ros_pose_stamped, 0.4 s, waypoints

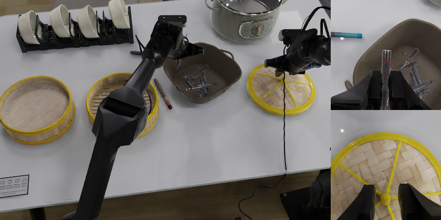R 431 -354 74, 44 -6 -90, -15 -99 -1, 24. L 511 -32 128, 48 -26 -84, -34 -94 9, 6. Camera -298 165 966, 59 -12 -80, -18 -98 1
right_pose: {position: {x: 0.4310, y: -0.3541, z: 0.0743}, orientation: {x: 0.971, y: -0.073, z: 0.225, w: 0.012}}
right_gripper: {position: 0.0235}
left_pose: {position: {x: 0.5105, y: -0.0315, z: 0.1280}, orientation: {x: 0.946, y: -0.154, z: 0.271, w: 0.091}}
left_gripper: {position: 0.0063}

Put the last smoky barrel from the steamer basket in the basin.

right_pose: {position: {x: 0.4310, y: -0.3541, z: 0.0743}, orientation: {x: 0.971, y: -0.074, z: 0.225, w: 0.012}}
right_gripper: {position: 0.0238}
left_pose: {position: {x: 0.5203, y: -0.0658, z: 0.1382}, orientation: {x: 0.907, y: -0.232, z: 0.335, w: 0.108}}
left_gripper: {position: 0.0000}
